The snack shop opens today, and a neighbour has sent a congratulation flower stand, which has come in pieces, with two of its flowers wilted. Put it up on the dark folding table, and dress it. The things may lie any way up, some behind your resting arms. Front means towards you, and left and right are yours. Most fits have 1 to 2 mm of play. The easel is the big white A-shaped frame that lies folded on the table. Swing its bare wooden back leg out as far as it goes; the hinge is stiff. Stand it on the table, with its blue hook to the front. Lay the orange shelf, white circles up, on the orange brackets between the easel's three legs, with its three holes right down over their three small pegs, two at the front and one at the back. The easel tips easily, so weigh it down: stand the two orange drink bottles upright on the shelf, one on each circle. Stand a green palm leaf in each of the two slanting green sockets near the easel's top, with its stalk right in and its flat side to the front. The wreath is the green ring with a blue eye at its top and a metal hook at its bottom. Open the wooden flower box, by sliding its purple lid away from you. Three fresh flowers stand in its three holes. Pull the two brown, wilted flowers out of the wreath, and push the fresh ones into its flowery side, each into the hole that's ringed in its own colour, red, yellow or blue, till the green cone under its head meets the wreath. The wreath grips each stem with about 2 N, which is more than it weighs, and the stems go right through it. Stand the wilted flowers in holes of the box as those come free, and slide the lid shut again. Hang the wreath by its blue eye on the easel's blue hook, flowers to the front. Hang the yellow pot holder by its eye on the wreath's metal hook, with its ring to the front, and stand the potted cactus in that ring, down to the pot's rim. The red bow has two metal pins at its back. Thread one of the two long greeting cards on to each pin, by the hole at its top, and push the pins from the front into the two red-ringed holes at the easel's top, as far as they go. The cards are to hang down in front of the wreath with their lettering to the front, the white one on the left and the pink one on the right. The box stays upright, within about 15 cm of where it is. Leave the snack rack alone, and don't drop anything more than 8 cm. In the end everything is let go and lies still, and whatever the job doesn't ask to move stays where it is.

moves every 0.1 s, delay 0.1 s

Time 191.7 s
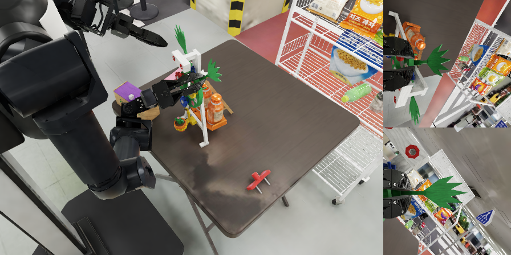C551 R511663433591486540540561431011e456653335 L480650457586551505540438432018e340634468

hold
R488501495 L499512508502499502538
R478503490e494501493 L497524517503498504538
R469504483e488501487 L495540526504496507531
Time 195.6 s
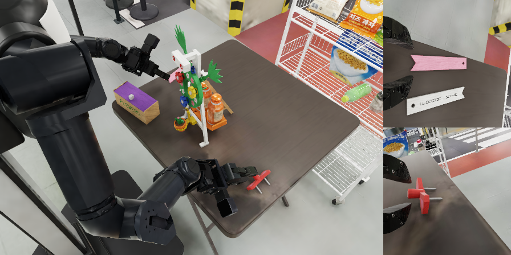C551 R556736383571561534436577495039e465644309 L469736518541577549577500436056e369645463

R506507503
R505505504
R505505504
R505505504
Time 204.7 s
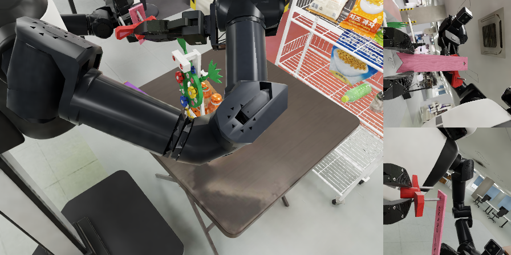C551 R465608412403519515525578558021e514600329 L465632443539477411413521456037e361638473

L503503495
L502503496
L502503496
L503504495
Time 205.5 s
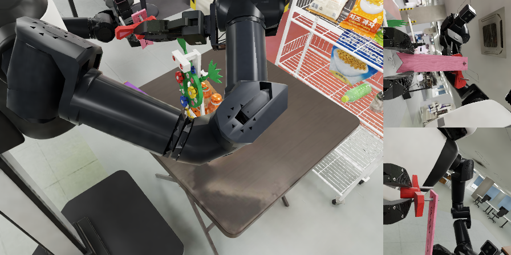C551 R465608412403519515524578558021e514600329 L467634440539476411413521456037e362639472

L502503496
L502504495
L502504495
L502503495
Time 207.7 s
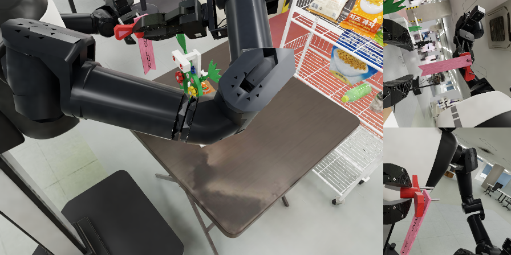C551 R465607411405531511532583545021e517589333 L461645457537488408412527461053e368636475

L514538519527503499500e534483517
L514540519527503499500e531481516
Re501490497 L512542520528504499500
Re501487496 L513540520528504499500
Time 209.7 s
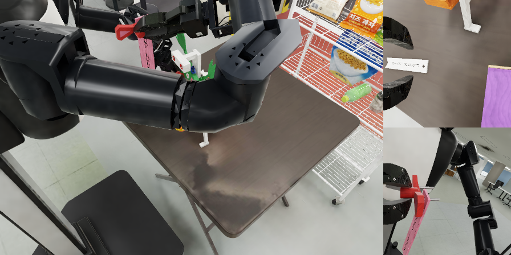C551 R466607411406532511533583544021e518578331 L487726497530593524419511558055e390631478

L504522509514502500500
L502516506510501500500
L500509504505500500500
L499504501
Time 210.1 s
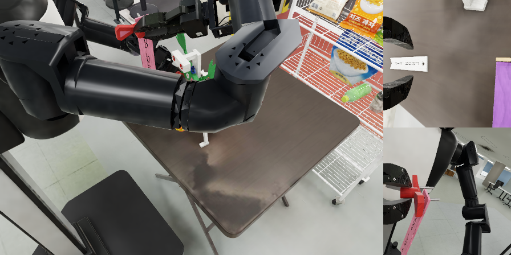C551 R466607411406532511533583544021e518578331 L489733500531587539421501562055e394635472

hold
hold
hold
hold
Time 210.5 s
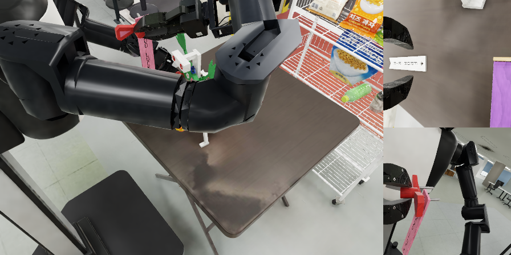C551 R466607411406532511533583544021e518578331 L489734499531586540421500562055e395635472

L502506505
L504512507
L505515509
L505515508
L504511507
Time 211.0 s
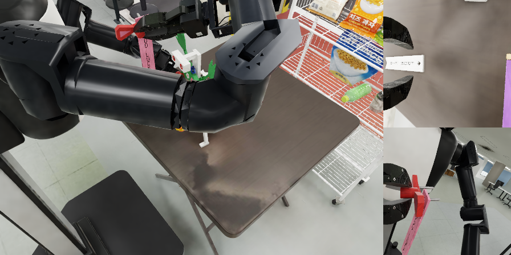C551 R466607411406532511533583544021e518578331 L490739502531586540421500562055e399635469

L503508506
L503507505
L502506504
L502506503
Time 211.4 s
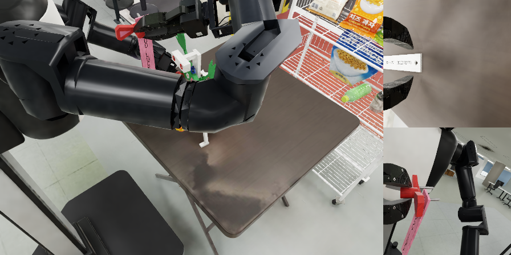C551 R466607411406532511533583544021e518578331 L492743504531586540421500561055e404634466

L502506504
L503506504
L502505504
L502503502500500500460
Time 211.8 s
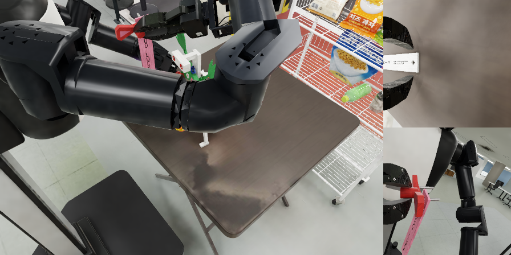C551 R466607411406532511533583544021e518578331 L492746505531586540421500561055e408633464

L500501502500500500460
L500500501500500500460
L498502500500500501464
L498501500500500501464
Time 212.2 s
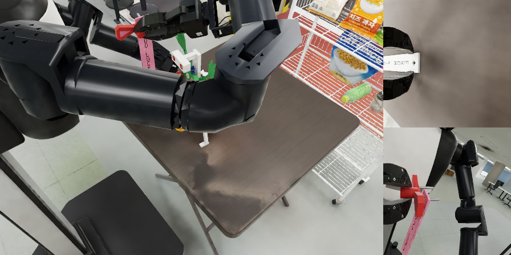C551 R466607411406532511533583544021e518578331 L493746506531586540421501562037e410633462

L497501500500500501464
L498502500
L498502500
L498501500
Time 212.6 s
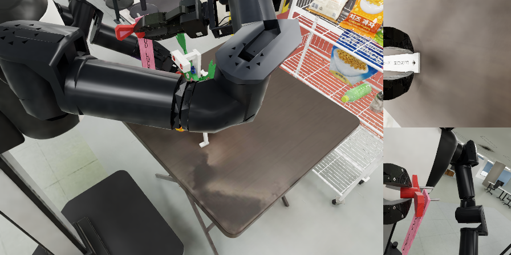C551 R466607411406532511533583544021e518578331 L493746506531586540421500561037e410633462

L497501499
L498502499
L498502500
L498501500
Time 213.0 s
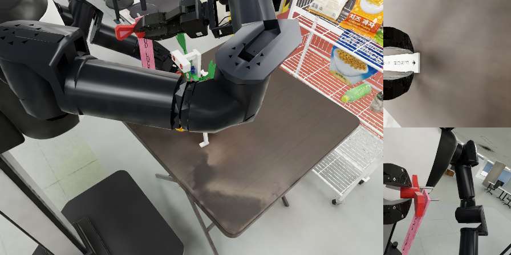C551 R466607411406532511533583544021e518578331 L493746506531586540421500561037e410633462

L498502500
L498502499
L496489499500502500490
L494477499500504500490
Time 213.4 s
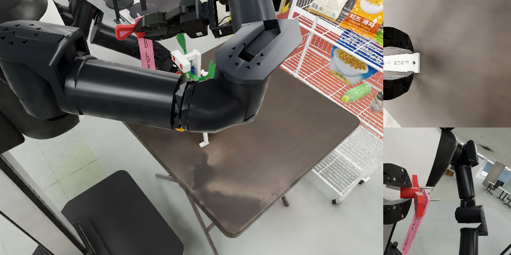C551 R466607411406532511533583544021e518578331 L493745505531586540421500562037e409633464

L489482499499514500490
L485492495499523499490
L477499497501526500490
L475499497501527501490
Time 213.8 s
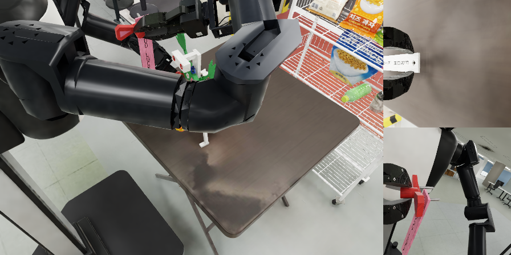C551 R466607411406532511533583544021e518578331 L488740505540586531438501578037e395631475

L478498494500528500490
L478497498501527500490
L476499498501527501490
L477499496500527500490
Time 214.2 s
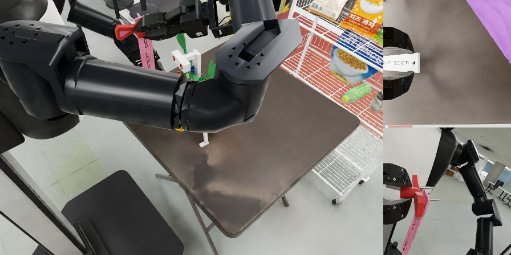C551 R466607411406532511533583544021e518578331 L479739502549586513473501596037e385626484

L477498499501527500490
L475499499501527500490
L477498498501527500490
L476499498501526500490
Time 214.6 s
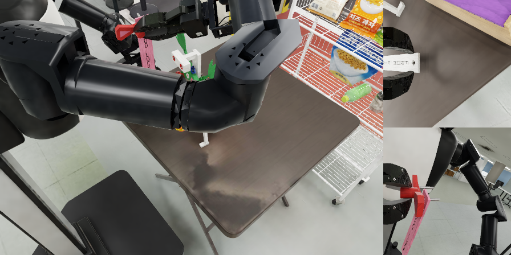C551 R466607411406532511533583544021e518578331 L470739500551586493513501599037e379621489

L476500500501525500490
L475500501501525501490
L479501501501521501490
L483501502501518500490
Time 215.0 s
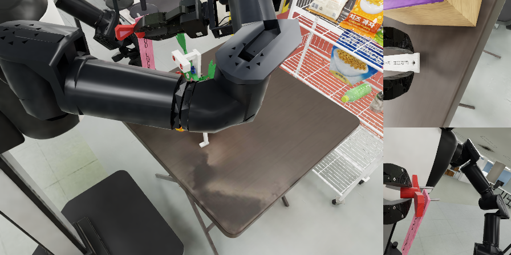C551 R466607411406532511533583544021e518578331 L461738499545586475548500588037e378618491

L488508501501512500490
L494515501500507500490
L497518498500503500490
L497518500
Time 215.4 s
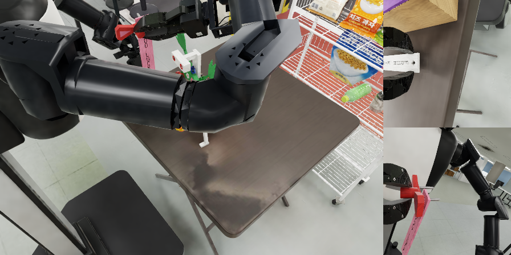C551 R466607411406532511533583544021e518578331 L457742499541586469561500579037e381621489

L498510500
L499503499
hold
hold
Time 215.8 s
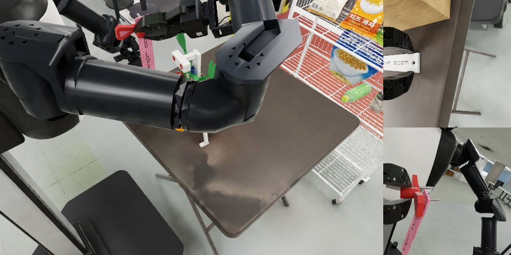C551 R466607411406532511533583544021e518578331 L457745499540586469561499579037e383623487

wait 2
L500500501500500500520
L500500501500500500520
L500499501500500500518
L500499500500500500509
L499490501500500501500
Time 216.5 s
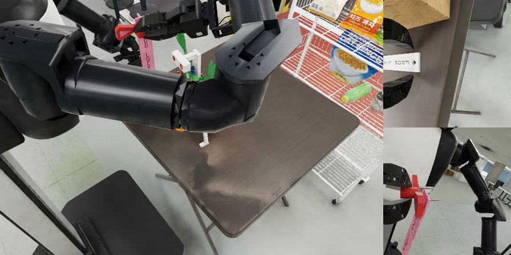C551 R466607411406532511533583544021e518578331 L457745499540586469561499579054e382623487

L497481503501500502500
L516479491505500506500
L534483474509501511500
L548482460508503511500
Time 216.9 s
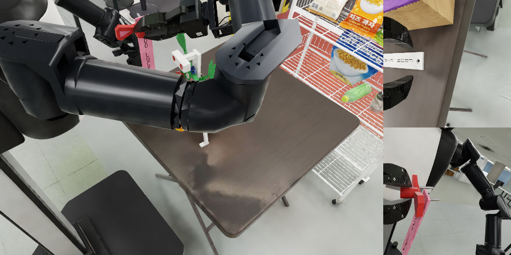C551 R466607411406532511533583544021e518578331 L458740499533591476560500580055e382617491

L545484464508502510500
L531489476507501509500
L525492479506501507500
L518495486505500506500
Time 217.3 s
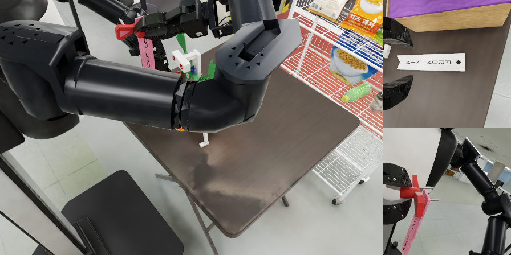C551 R466607411406532511533583544021e518578331 L473735486519597485561500579055e399613488

L515496489503500505500
L508497496
L502499499
L498501501
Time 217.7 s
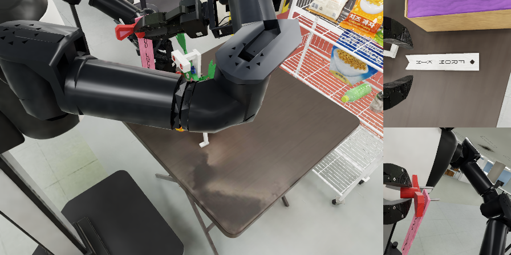C551 R466607411406532511533583544021e518578331 L479733482514598489562500579055e407613483

hold
hold
L500508499
L501515498
L501520495
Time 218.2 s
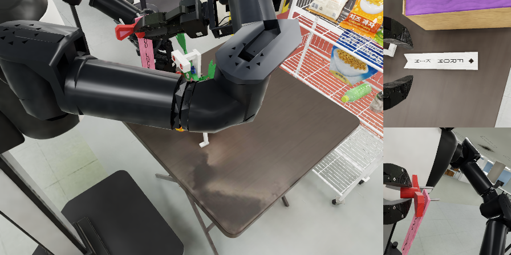C551 R466607411406532511533583544021e518578331 L479735483514598489561500579055e408614483

L501520495500499500500
L500515497
L500511497
L502509498
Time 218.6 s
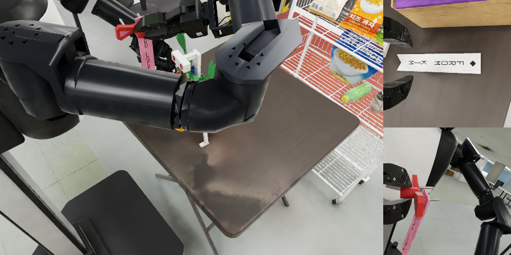C551 R466607411406532511533583544021e518578331 L479741482514598489560500580055e410618478

L501509497
L500509498
L500508498
L500508498
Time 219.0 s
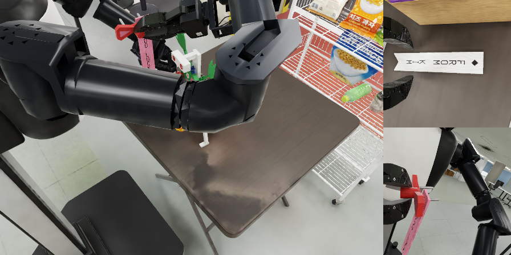C551 R466607411406532511533583544021e518578331 L480744482515598490560500580055e412620475

L501508498
L501506498500501500460
L500503498500500500460
L499501498500500501460
